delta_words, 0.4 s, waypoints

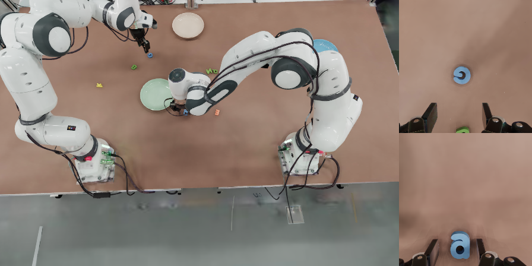R -77 1110 483, 3 100 -3, 100 -3 -6, 48. L -318 1031 846, 0 100 -1, 68 -1 -74, 54. Camera 1122, 0 95 31, 100 0 0

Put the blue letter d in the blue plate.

R left 2 down 2 away 1 tipaway 0 open 1 L right 0 close 1
